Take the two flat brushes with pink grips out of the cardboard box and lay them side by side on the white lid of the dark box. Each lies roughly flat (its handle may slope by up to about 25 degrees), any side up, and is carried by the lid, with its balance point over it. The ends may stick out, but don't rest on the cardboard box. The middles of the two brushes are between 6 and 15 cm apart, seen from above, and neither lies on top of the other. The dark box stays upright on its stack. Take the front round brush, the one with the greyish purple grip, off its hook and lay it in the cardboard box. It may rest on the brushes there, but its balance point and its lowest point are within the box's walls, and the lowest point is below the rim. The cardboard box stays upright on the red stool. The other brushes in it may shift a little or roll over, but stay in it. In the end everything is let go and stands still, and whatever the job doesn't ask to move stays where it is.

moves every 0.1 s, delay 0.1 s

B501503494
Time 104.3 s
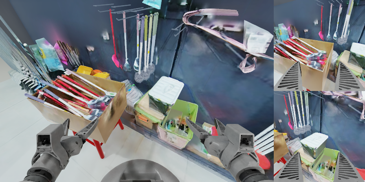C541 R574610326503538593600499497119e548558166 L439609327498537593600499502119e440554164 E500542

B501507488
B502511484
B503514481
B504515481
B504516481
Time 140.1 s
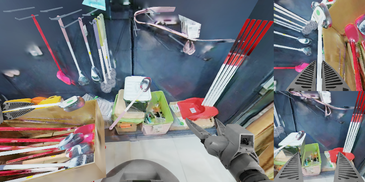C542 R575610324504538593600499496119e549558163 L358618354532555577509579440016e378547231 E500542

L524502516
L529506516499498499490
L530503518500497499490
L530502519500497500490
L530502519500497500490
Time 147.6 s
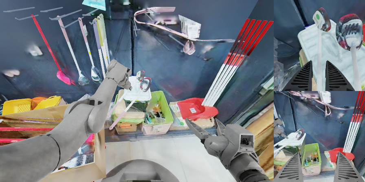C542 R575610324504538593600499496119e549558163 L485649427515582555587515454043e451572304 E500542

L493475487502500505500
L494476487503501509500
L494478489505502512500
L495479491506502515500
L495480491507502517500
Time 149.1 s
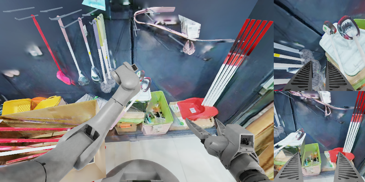C542 R575610324504538593600499496119e549558163 L474616415489563577560566455043e445586290 E500542

L469484496499508485500
L469483496499508485500e465505480
L470484496499508485500e466501482
L472484496499508485500
L470483497499508485500
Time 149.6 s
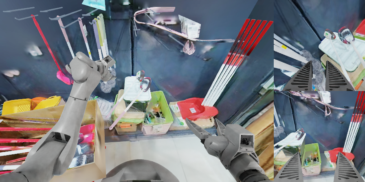C542 R575610324504538593600499496119e549558163 L459607413520563575570545444043e426588282 E500542

L471484497499508484500
L471486497499508484500e464484491
L471484498499508485500e462479493
L459483500499505487500
L466482499499507485500
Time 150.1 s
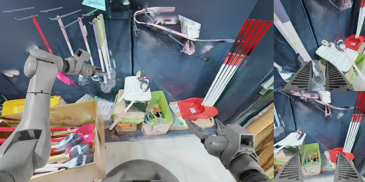C542 R575610324504538593600499496119e549558163 L445598412549555568571522433043e410582277 E500542

L471482499499507484500e465465500
L465483500499506486500
L472486506499504490500
L484485510499503492500
L496487510500502495500
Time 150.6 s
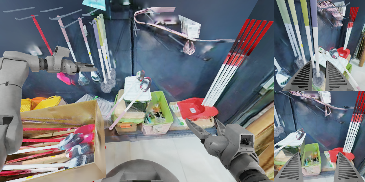C542 R575610324504538593600499496119e549558163 L434591411568542560565503424043e398568279 E500542

L499491510
L506495507e494487502
L506496506e492486500
L496497505
L499497505
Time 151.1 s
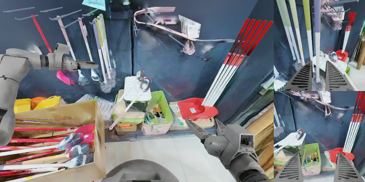C542 R575610324504538593600499496119e549558163 L435588415571539559564500423043e395559282 E500542

L502498505
L503498505e495488502
L503498505e494486501
L493497504
L496498502
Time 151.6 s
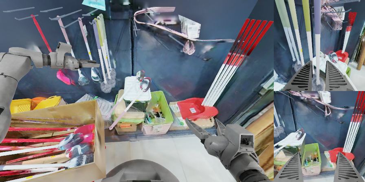C542 R575610324504538593600499496119e549558163 L437587417571539559564500423043e394556283 E500542

hold
hold
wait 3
L504502504500500499488
L508504507500500499488
L512505511
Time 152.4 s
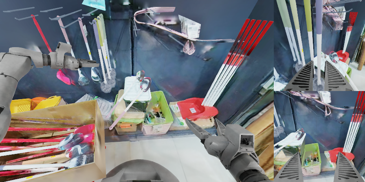C542 R575610324504538593600499496119e549558163 L437587418571538559564499423033e394555284 E500542

L512505511e503493509
L510504510e502491508
L500499507
L502499506
L505501505
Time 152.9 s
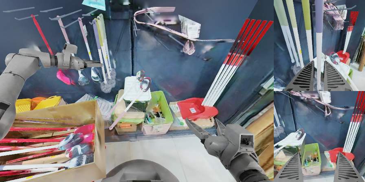C542 R575610324504538593600499496119e549558163 L442590422571538559564499423031e396554287 E500542

L506502505
L505502505
L504502504e499493503
L503502504e499492503
L498499505
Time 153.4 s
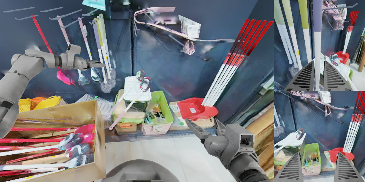C542 R575610324504538593600499496119e549558163 L445591424572538558564499423031e397553289 E500542

L501499504
L502500502
hold
hold
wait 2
L500500500500500501469
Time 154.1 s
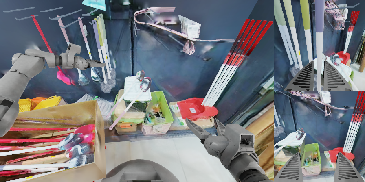C542 R575610324504538593600499496119e549558163 L445591425571538559564499423031e397552290 E500542

L500501500500500501469
L500500500500500500490
L500500500500500500491
L500500500500500500491
L500500500500500500491
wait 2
L500499496
L501498491
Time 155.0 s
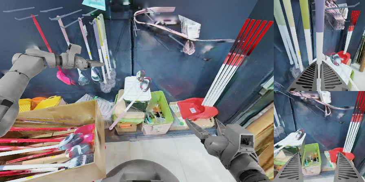C542 R575610324504538593600499496119e549558163 L445591425571538559564500423010e396552289 E500542

L501498483
L501499477
L501503471
L502505468
L503505468
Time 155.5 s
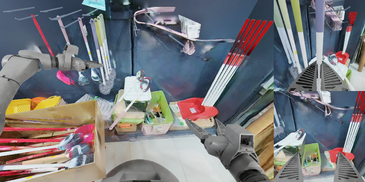C542 R575610324504538593600499496119e549558163 L446589417571537560564500423010e392555281 E500542

L503504470e486499471
L502500473e488496475
L499496476
L494495481501500500491
L488495485503500500491
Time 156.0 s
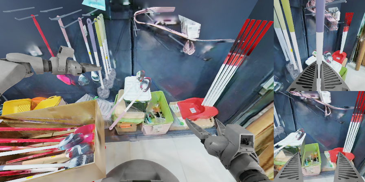C542 R575610324504538593600499496119e549558163 L445587403571537560564501423010e385555266 E500542

L482489488
L480484489502501500491
L482469487
L487453484
L493438482503501499491
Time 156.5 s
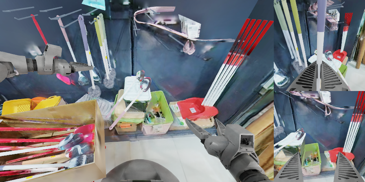C542 R575610324504538592600499496119e549557163 L435582397569539561565502424010e382552260 E500542

L500500500500500500491 B500500500
L500500500500500500491
L501469499504501497491
L503477496503501499491
L503500498
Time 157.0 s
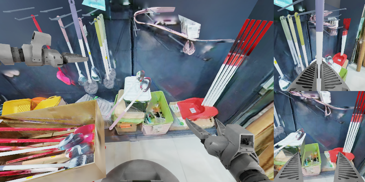C542 R575610324504538593600499496119e549558163 L433568395570534562565505424010e381548257 E500542

L502499499
L502499499
L502499499
hold
hold
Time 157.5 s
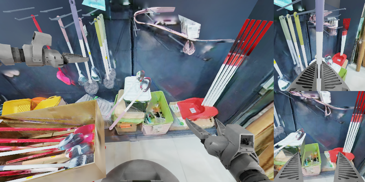C542 R575610324504538593600499496119e549558163 L434568395570534562565504424009e381548256 E500542

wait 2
L500500490502500498491
L501501480505501495491
L502511471503500492491
L501514466501499489491
L497516467498497487491
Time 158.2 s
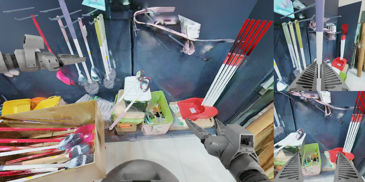C542 R575610324504538593600499496119e549558163 L433565387572524565566504425009e381554247 E500542

L493514470496495485491
L489513472493493484491
L487512474492492483491
L487511474491492483491
L486510474491492482491
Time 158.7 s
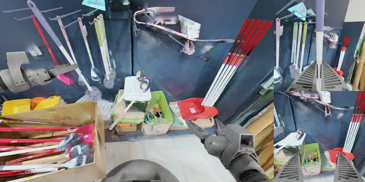C542 R575610324504538593600499496119e549558163 L427567373569510572572480434009e386567229 E500542

L486510475492492483491
L485510475492491483491
L485508475492491483491
L486508475492492483491
L486508475492492482491
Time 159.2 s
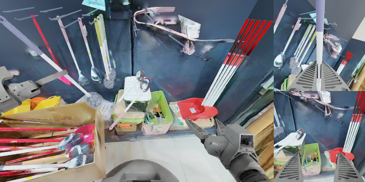C542 R575610324504538593600499496119e549558163 L418569361559501581570449450009e395575213 E500542

L485508475492492482491
L484508475492492483491e522506472
L484507475492492483491e521503472
L484508475491491483491
L485508475491491484491
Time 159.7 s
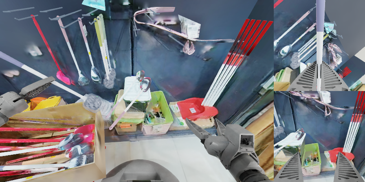C542 R575610324504538593600499496119e549558163 L411570350547496588558426466009e404579200 E500542

L485508475492492484491
L484508475492492483491e515484468
L483510477492491484491e514480467
L481514479492490486491
L480518484492490488491
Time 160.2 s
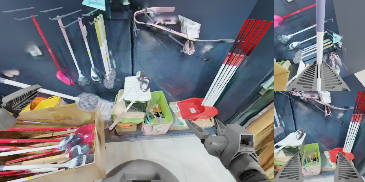C542 R575610324504538593600499496119e549558163 L402572337531498595534407487009e414575185 E500542

L479522489492489490491
L480527495493489492491
L479529499493489494491
L479529501494489495491
L479529501494489495491
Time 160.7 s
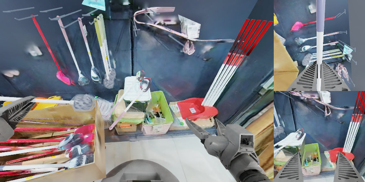C542 R575610324504538593600499496119e549558163 L391584334513508599521402505009e422573179 E500542

L478531502493488495491
L478529502493488496491
L479529502494489496491e509506501
L479529502494489495491e507507503
L478530502493489496491
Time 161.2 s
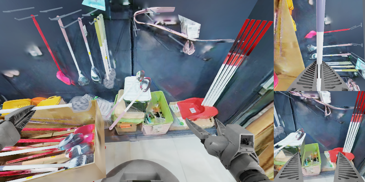C542 R575610324504538593600499496119e549558163 L381600335494520598510403520009e428577179 E500542

L478529502494489496491
L479529503494489496491
L480529503494489496491
L484529502493491497491
L488531502493492498491
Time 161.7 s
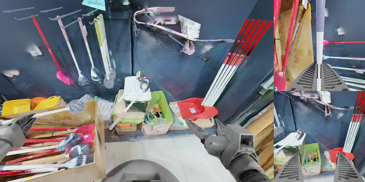C542 R575610324504538593600499496119e549558163 L370617336478534592498406534009e431582183 E500542

L493532502492495499491
L496533501491496499491
L497535500491497500491
L498536501491498500491
L498522501495499500491
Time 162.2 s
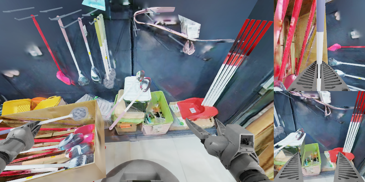C542 R575610324504538593600499496119e549558163 L368634336472548583494413548009e432587188 E500542

L498517501496499500491
L498522500494498500491
L499522500494498500491
L499512501497499500491
L499511501497499500491
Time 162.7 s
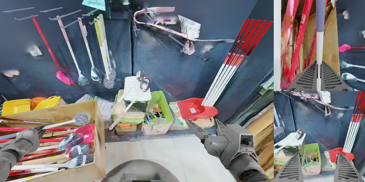C542 R575610324504538593600499496119e549558163 L368645336471556578492418556009e431589192 E500542

L499513501497499500491
L499511501497499500491
L498510500
L499508500498499501491
L499507501
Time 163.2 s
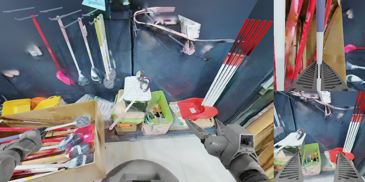C542 R575610324504538593600499496119e549558163 L368650335470559575492420560009e430590194 E500542

L499505501e496500501
L499506500499500500491e495499501
L499506500
L500506500498500500491
L501504501
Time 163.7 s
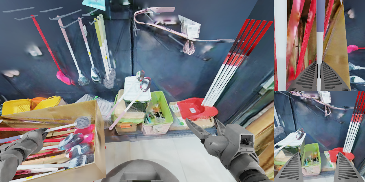C542 R575610324504538593600499496119e549558163 L368652335470561573492422562009e429590194 E500542

hold
hold
hold
L499501500500499500527
L499501500500499500527
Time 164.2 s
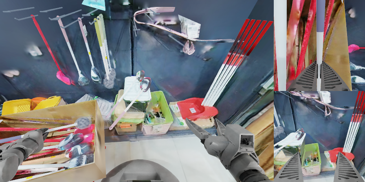C542 R575610324504538593600499496119e549558163 L368653336470561573492422562009e429591195 E500542

L500501500500500500520
hold
hold
hold
hold
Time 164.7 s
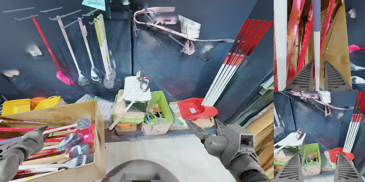C542 R575610324504538593600499496119e549558163 L368653336469561573492422562035e429591194 E500542

L502493495
L504487489
L507476484
L509469481
L509462480
L508459480
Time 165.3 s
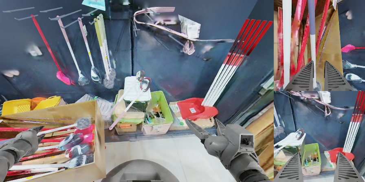C542 R575610324504538593600499496119e549558163 L370642330469561573492422562035e431587188 E500542

L508456481
L508455482e492475477
L505473489e491481484
L501493495
hold
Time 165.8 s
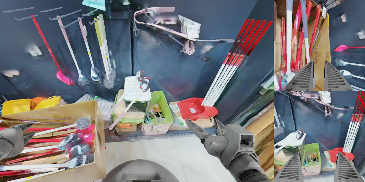C542 R575610324504538593600499496119e549558163 L373624322469561573492422562035e430579180 E500542

hold
hold
hold
hold
hold
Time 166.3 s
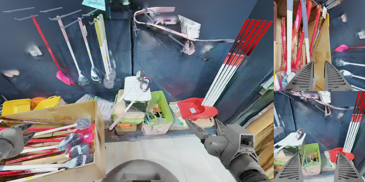C542 R575610324504538593600499496119e549558163 L373624322469561573492422562035e430579180 E500542

hold
hold
hold
hold
hold
